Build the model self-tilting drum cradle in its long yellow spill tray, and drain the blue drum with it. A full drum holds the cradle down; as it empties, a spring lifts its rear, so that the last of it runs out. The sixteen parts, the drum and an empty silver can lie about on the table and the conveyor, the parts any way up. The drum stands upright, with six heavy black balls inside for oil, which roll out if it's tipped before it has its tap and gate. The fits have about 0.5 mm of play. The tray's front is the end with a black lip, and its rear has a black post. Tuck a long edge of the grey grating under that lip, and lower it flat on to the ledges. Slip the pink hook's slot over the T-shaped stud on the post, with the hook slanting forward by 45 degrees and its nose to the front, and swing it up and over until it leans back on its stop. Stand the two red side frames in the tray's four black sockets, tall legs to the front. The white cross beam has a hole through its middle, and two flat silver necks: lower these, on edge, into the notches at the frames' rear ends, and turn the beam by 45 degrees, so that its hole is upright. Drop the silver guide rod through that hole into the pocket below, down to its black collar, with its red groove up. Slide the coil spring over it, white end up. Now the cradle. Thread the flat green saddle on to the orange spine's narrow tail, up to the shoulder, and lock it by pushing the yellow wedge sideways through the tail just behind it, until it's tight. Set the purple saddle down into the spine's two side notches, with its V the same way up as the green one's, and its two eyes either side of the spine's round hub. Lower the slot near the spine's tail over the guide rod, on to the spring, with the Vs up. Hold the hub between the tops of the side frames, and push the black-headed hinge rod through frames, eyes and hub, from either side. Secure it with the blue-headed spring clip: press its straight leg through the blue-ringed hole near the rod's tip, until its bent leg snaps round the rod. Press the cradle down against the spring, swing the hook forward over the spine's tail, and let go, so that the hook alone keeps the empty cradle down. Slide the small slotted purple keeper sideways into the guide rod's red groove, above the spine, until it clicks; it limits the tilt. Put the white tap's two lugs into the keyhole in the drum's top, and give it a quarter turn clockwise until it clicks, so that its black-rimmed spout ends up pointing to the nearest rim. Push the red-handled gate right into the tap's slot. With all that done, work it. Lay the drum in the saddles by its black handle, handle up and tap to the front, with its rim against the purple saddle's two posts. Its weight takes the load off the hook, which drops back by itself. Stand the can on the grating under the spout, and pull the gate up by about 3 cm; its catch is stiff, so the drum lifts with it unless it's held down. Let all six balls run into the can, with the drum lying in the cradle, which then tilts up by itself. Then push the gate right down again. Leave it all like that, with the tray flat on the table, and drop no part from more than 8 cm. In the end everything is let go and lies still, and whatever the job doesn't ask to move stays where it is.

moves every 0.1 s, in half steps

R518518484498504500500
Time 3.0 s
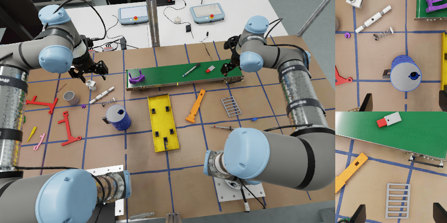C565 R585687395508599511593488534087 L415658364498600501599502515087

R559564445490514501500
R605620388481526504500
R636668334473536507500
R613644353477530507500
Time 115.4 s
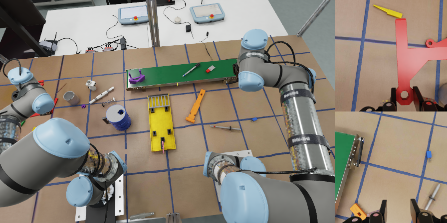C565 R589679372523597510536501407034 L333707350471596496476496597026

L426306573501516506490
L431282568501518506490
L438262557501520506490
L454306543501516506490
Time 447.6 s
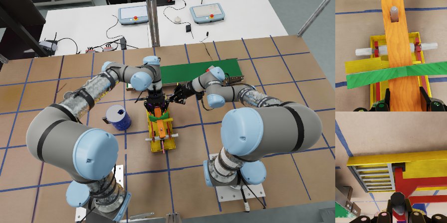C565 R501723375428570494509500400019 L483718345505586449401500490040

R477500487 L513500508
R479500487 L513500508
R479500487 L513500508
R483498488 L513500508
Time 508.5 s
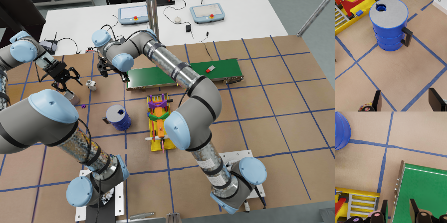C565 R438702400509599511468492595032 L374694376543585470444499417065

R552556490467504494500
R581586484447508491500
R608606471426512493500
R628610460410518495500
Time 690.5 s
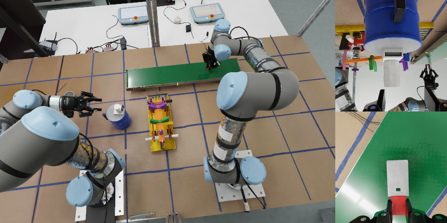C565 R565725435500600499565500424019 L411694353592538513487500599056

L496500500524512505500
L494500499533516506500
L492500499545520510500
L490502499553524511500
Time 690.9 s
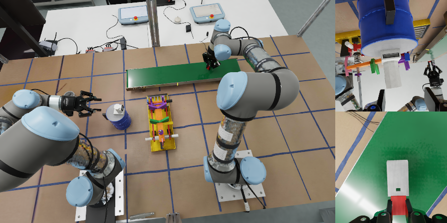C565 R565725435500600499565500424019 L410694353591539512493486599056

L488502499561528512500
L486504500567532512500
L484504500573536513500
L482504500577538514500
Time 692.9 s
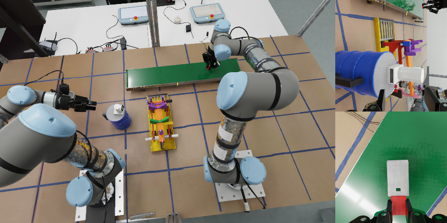C565 R565725435500600499565500424019 L403696352589544507544410503056

hold
hold
hold
hold
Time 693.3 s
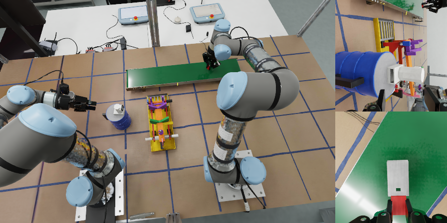C565 R565725435500600499565500424019 L403696352589545507545410501056

L500502500
L498506500506502501500
L496510500514506502500
L494516499524512503500
L492524499532518504500
L490530499542524505500
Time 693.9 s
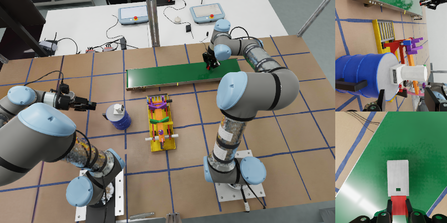C565 R565725435500600499565500424019 L402698352589545506545411491056

L488536499550530506500
L486542498558534507500
L484546498564538508500
L484550498569542509500
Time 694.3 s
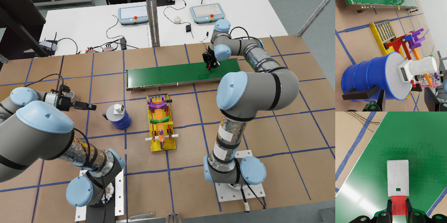C565 R565725435500600499565500424019 L400702352589546505545416469056

L482554498574544507500
L482556498578546508500
L482558498580548508500
L482558498580548508500
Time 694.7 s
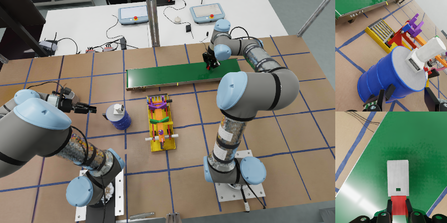C565 R565725435500600499565500424019 L398709352588548503538436433056

L482556498578550508500
L482556498576550507500
L484554498574548507500
L484552498570546505500
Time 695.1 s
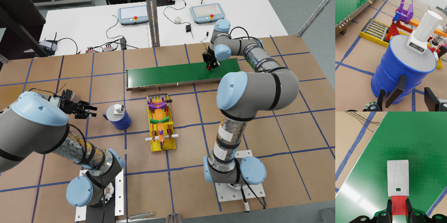C565 R565725435500600499565500424019 L396716352586550501523462410056

L486548496566544504500
L488544497560540503500
L488538497552536504500
L490534497544530503500
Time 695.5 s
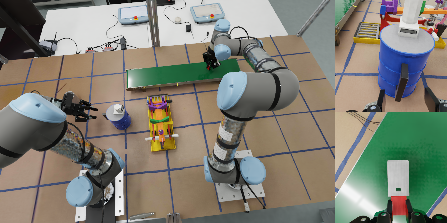C565 R565725435500600499565500424019 L394721352585552499507487401056

L492526497536524502500
L496520498526518501500
L498512498516512500500
L498508498510506501500
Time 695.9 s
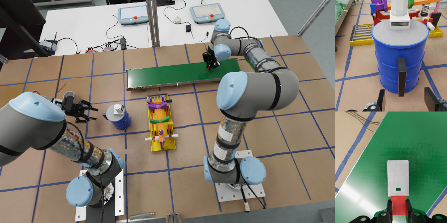C565 R565725435500600499565500424019 L394723352585553498498499400056

L500504498
hold
hold
hold
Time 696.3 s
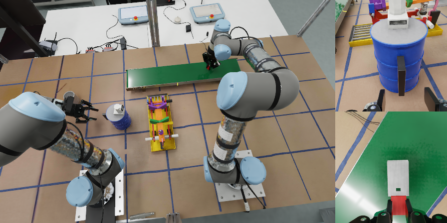C565 R565725435500600499565500424019 L394724351585553498497501400056

hold
hold
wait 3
L510506501498500500484
L520514500500500498484
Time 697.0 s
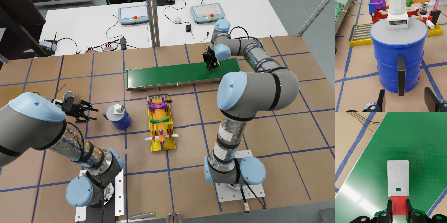C565 R565725435500600499565500424019 L394724351585553499498501400056

L528518501500500498484
L534522500
L534522500500500500494
L532522500
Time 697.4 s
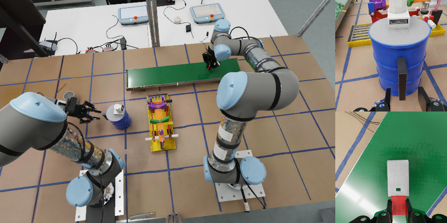C565 R565725435500600499565500424019 L397726351585553499498501400040

L530520500
L528518499
L526516499
L524514499
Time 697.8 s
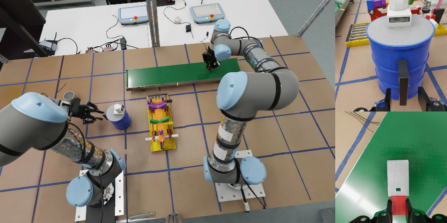C565 R565725435500600499565500424019 L400728351585553499498501400040

L520512500
L518512500
L516512500
L514512500
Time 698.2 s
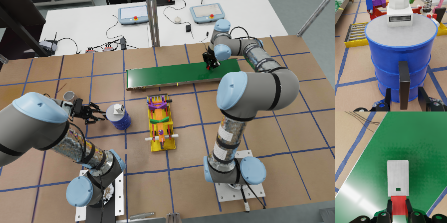C565 R565725435500600499565500424019 L403730351585553499498501400040

L512512500
L512510500
L510510499
L510508499
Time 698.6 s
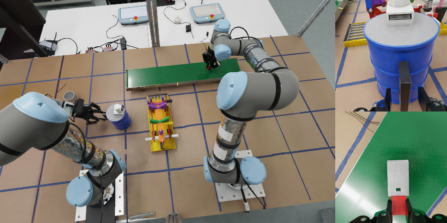C565 R565725435500600499565500424019 L404731351585553499498501400040

L510508499
L508508499
L508508501
L508508501
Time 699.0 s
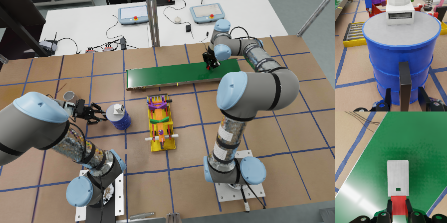C565 R565725435500600499565500424019 L405732351585553499498501400040

L508508501
L508506499
L508506499
L508506499
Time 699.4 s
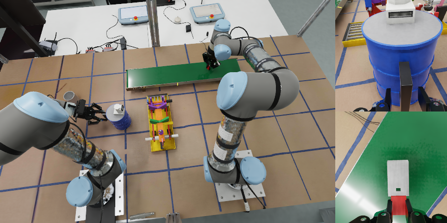C565 R565725435500600499565500424019 L405732351585553499498501400040

L508508499
L508508499
L506506501
L506504501
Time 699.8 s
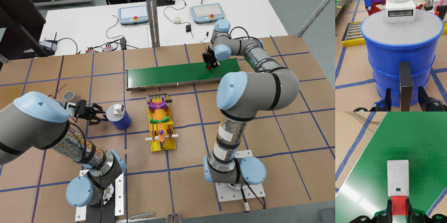C565 R565725435500600499565500424019 L406733351585553499498501400040

L504502500
hold
hold
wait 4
L500500500500500500460
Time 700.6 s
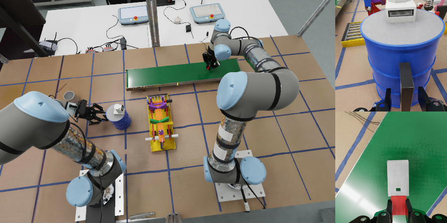C565 R565725435500600499565500424019 L407733351585553499498501400040

L500500500500500500460
L500500500500500500460
hold
L500500500500500500472
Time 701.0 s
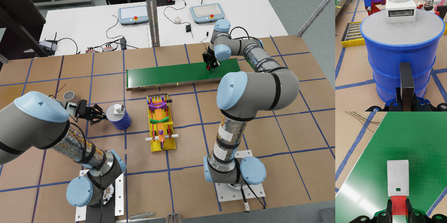C565 R565725435500600499565500424019 L407733351585553499498501400013

L500500500500500500487
L500500500500500500486
L500500500500500500486
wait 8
R485496504
R444484509502496500490
R379468513502490500490
R301448511504484500490
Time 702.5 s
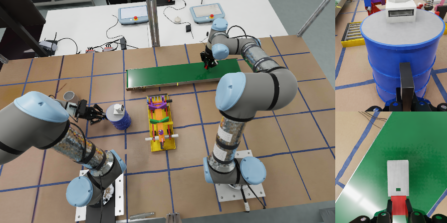C565 R559723436500600500566500425019 L407733351585553499498501400013

R220426501504478499490
R261436496504482499490
R207422474504480499490
R280442473504484500490
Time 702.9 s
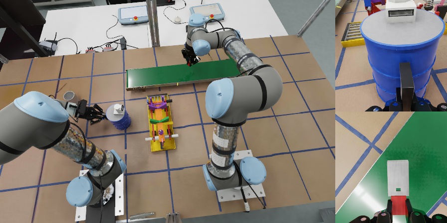C565 R528715436500600502572501431019 L407733351585553499498501400013

R219426443504480500490
R285442449504484500490
R219424411504480502490
R284440425504484502490
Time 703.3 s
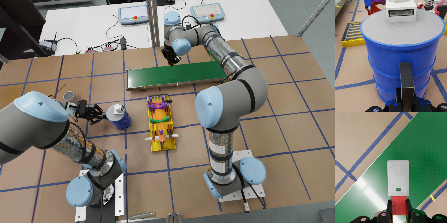C565 R498707429499600504577503437019 L407733351585553499498501400013

R225422381504480502490
R289440401502484502490
R240424355504480502490
R303442383502484502490
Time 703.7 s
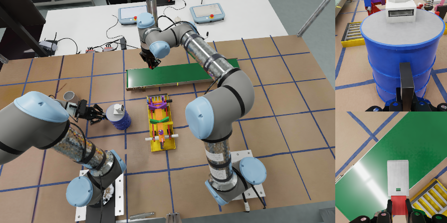C565 R469698416498600505582505443019 L407733351585553499498501400013

R268428338504482502490
R327446372502486502490
R305436337504484502490
R303434318504482502490
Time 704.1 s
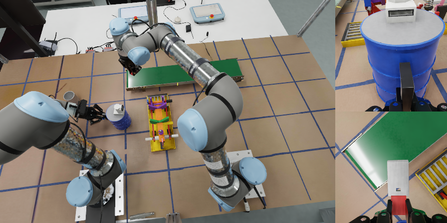C565 R445691399496600506585506448019 L407733351585553499498501400013

R345448352502486502490
R359450353502486502490
R396462384502490502490
R430474419502494502490
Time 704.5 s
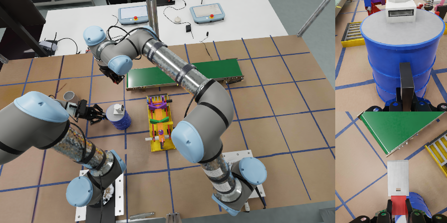C565 R429685383495600507588507453019 L407733351585553499498501400013

R456484448
R477492471
R490496487
R495498493
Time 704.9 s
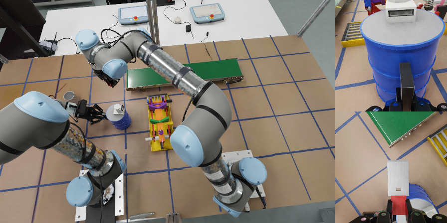C565 R424683377494600507589508454019 L407733351585553499498501400013

R499500496
hold
hold
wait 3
R498500500
